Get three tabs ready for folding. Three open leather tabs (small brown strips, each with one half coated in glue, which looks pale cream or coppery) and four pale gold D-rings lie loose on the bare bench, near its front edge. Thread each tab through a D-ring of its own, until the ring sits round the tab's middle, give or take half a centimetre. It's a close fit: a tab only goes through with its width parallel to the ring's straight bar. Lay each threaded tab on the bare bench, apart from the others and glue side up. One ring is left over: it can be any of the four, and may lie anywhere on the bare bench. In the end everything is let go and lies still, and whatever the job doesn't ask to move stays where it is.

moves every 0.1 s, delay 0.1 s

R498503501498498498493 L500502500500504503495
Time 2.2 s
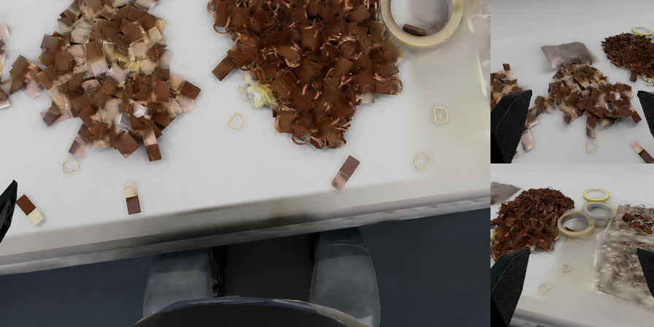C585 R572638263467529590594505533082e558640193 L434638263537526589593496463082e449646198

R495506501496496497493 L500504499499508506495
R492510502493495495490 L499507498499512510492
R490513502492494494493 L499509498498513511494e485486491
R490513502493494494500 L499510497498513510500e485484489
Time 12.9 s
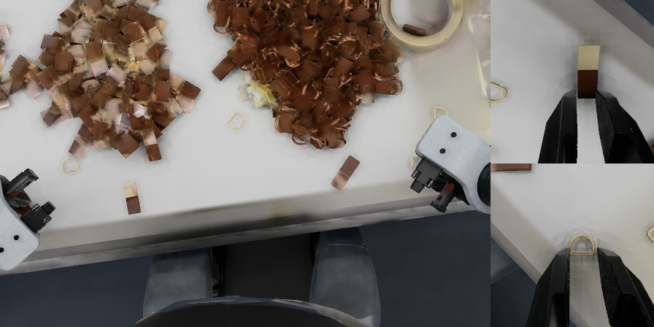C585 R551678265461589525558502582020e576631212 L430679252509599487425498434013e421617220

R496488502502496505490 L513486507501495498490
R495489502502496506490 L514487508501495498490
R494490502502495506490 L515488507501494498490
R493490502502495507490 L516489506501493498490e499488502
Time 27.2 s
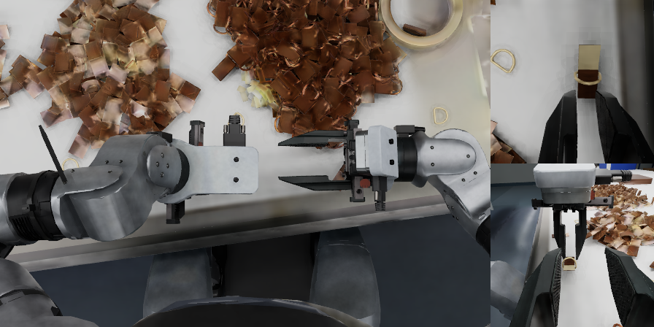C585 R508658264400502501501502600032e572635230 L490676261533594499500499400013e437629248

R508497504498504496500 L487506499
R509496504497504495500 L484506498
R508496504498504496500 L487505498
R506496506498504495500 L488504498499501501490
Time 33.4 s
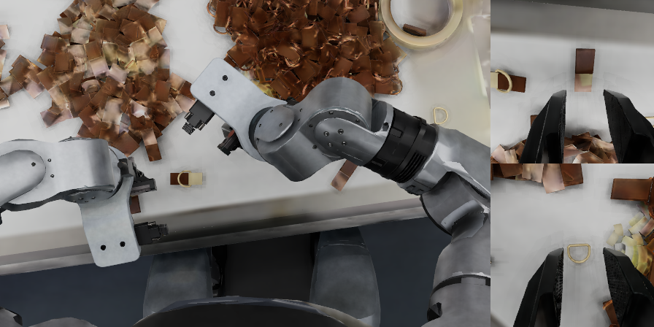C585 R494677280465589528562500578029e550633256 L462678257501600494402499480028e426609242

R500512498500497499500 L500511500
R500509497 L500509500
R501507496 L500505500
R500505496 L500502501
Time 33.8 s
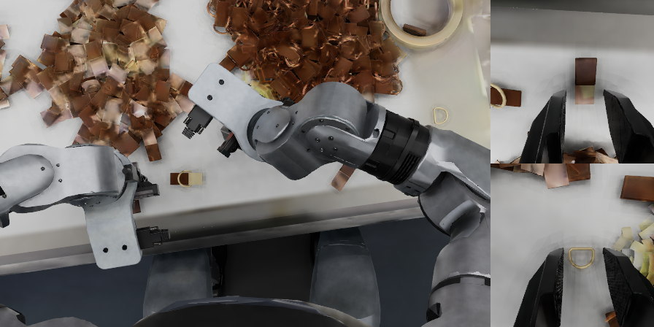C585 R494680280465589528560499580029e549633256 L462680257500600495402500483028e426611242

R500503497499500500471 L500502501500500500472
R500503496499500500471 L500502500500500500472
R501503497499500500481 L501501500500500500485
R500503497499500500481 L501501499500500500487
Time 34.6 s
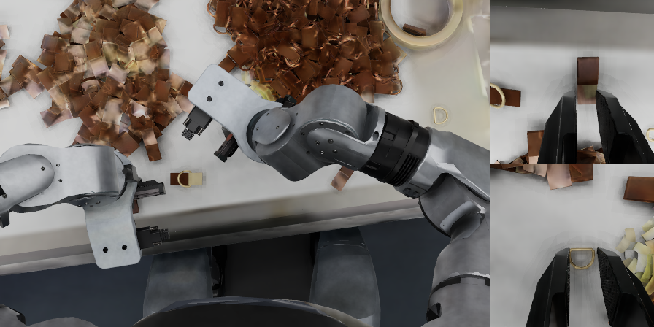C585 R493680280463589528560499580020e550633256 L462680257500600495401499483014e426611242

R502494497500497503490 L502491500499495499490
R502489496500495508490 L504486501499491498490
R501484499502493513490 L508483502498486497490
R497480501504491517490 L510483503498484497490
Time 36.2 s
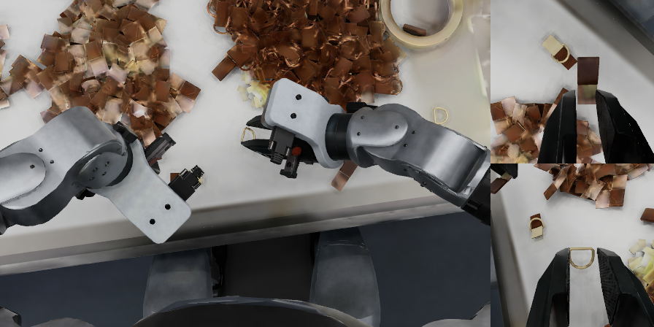C585 R498667273416553510524520595020e571629242 L472666260515599491433503426014e426608243

R505484501505493514490e503506489 L513490505499486498490e504507507
R506485500505493514490e501507490 L513490505499485498490
R506484500506493515490 L513489506499484498490
R505484501506493514490 L512490506499486497490
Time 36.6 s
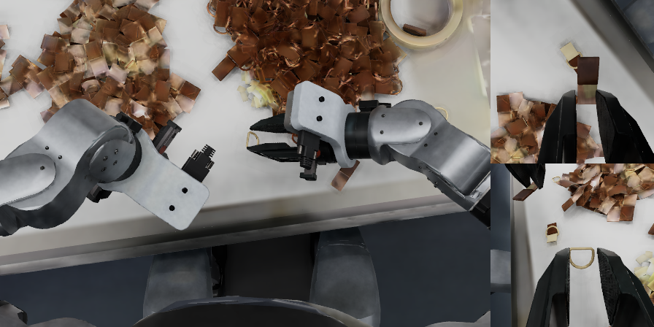C585 R500664271408539504514522597020e572630239 L476663261518598491446502416014e427609245

R505485500505493513490 L512491506500486498490
R505486499505493513490 L512491506500486498490
R506486498504494513490 L512491506500486498490
R505489500504496509490 L508493506500490498490
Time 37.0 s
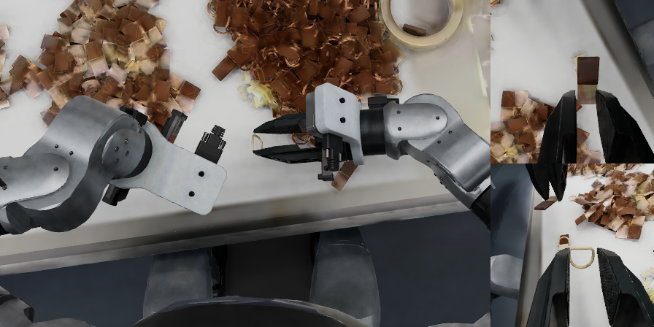C585 R501660269403525496501520598020e571632237 L480661262522597492461501408014e430611249

R504489500503496509490 L508494506501491498490
R503488500503496510490 L509494506501491498490
R503489500503496510490 L510493506501491498490
R504489500503497509490 L509493506501491498490
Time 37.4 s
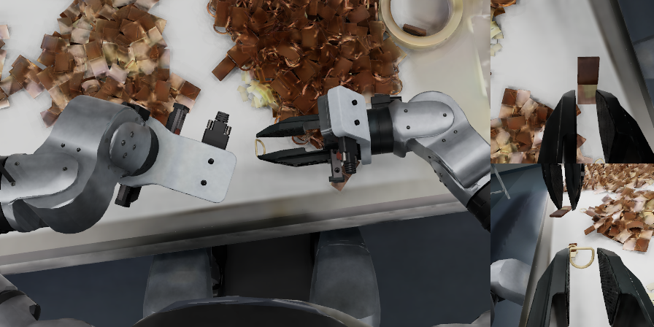C585 R502658268402515491493517598020e570634237 L482660263524597493472500404014e432613251

R504490500502497508490 L508494506501492498490
R503492501502499506490 L506495505502495499490
R501493502502499506490 L505496504502495499490
R500492501502498506490 L506496504502495499490
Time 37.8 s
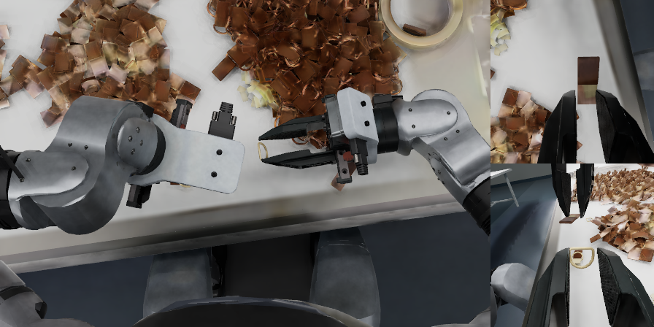C585 R503656267401508487488515598020e569635237 L484659263526596494480499402014e434614253

R500492501502498506490 L507495505501495498490
R500492501502498506490 L507496504501494499490
R500492501502498507490 L507496505501494499490
R500492501502498507490 L506496505501493499490e507498506
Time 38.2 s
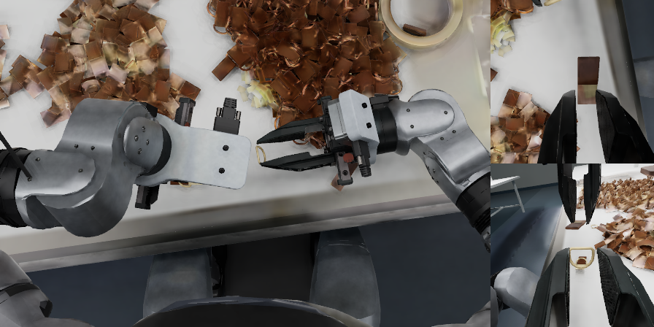C585 R502655266401502483484514598020e567637237 L486658264527596495486498401014e436615255

R500492501502498507490 L506495506501494498490e505497505
R500492502502498506490 L506496503500495498490
R499493503503498506490 L507497504501494498490
R498494503503498506490 L507497504501493499490
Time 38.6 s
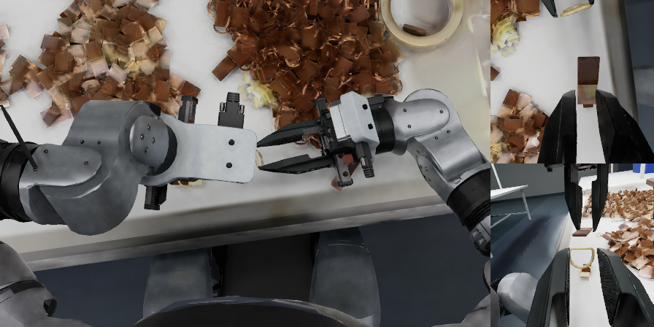C585 R502655265402495480480513597020e565639237 L488658264528596497493499400014e438616257

R497495503503498507490 L506498503500493499490
R498495503502498506490 L506497501499495499490
R500495504502500504490 L504498501499497499490
R501495504 L503497502
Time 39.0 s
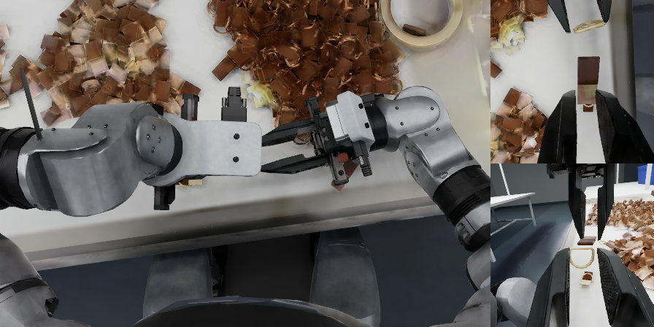C585 R500654265403489477476511596020e562640239 L489658265529596498500498400014e439614258

R501495504 L502497503
R501496503 L503497503
R501496503 L503497504
R501496503 L502498503
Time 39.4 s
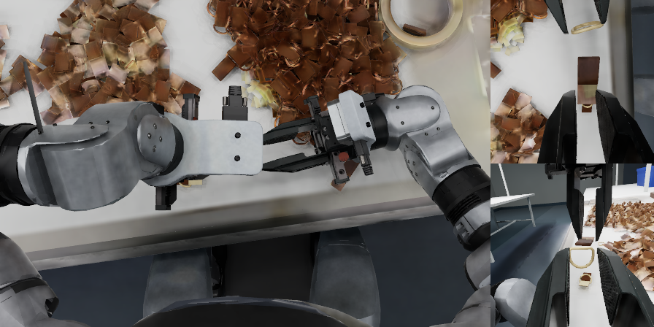C585 R501654265403489477476510597020e562640239 L490657265529596498501498400014e440613258

R500498502 L501499502
hold
hold
hold
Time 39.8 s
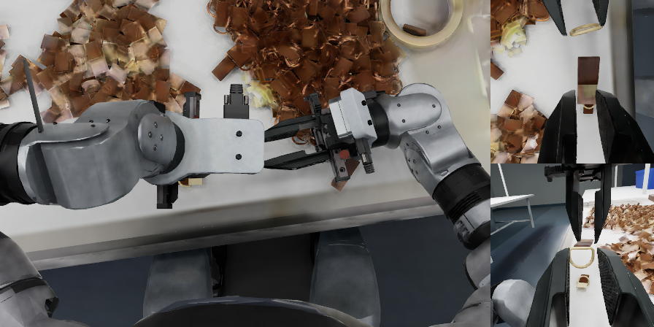C585 R501653266403488478477509597020e562640239 L490657265529596499500498400014e440613258

hold
R498499500
R495499500
R494499499
R493500498499498500490
R492501497
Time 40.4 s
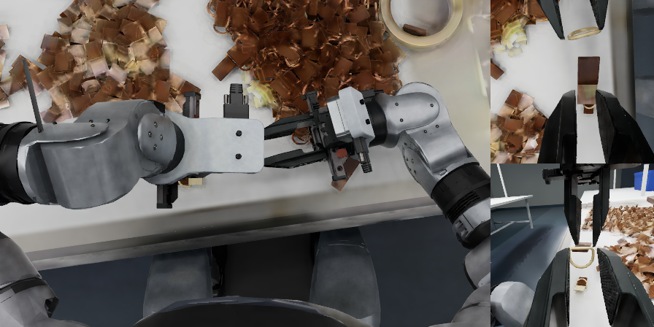C585 R500652266403488478477508597020e562640239 L490657265529596499500499400014e440613258

R494502498
R497503498
R499503498
R499503498
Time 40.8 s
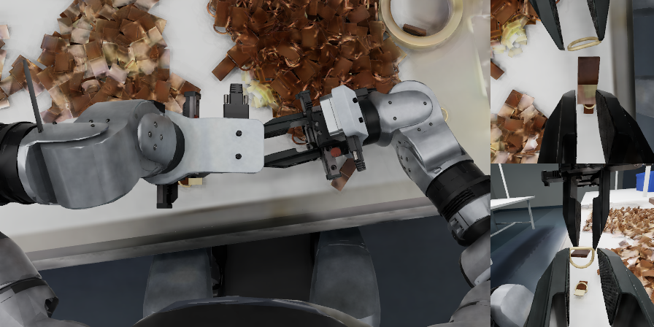C585 R498652266404487477476508597020e561641240 L490657265529596499501499400014e440613258

R499503498
R499503498
R499502498
hold
hold
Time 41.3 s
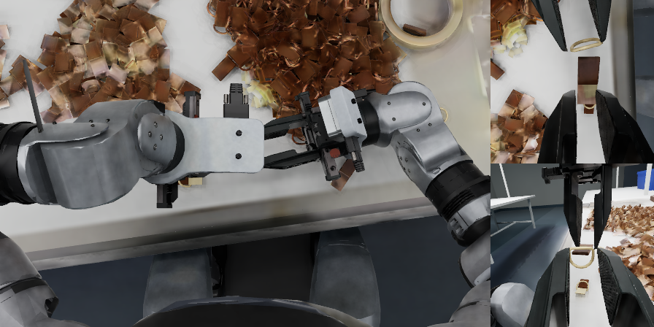C585 R498653266404488477476509597020e561641240 L490657265529596499501499400014e440613258

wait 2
R498501499
R497503499
R497503499
R497502499
R498501498
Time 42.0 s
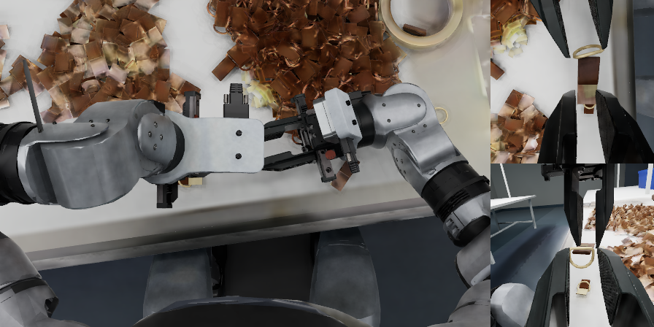C585 R497654265404488476475510596020e560641240 L490657265529596499501499400014e440613258

R499500497
R499500496501501500490
R500500496
R500501497501503500490
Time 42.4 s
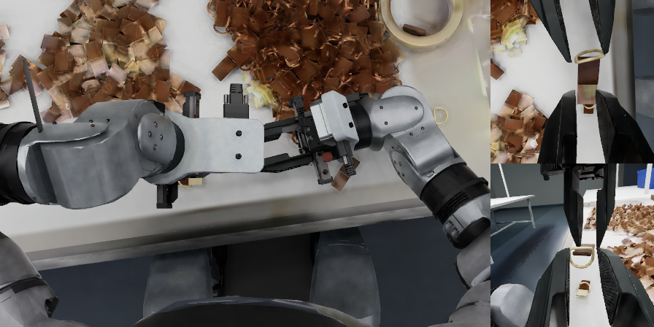C585 R496654265403488478476509597020e560641239 L490657265529596498500498400014e440613258

R499501498501504500490
R499501499502505500490e506498496
R499500499502505500490e506498497
R498500499501505501490
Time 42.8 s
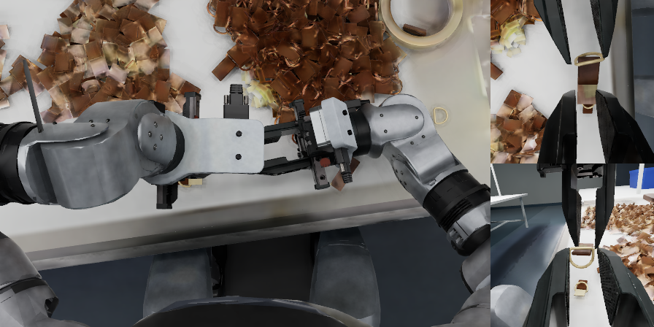C585 R496654265402489482481508598020e561641238 L490657265529596498500498400014e440613258

R498500500501505501490
hold
hold
hold
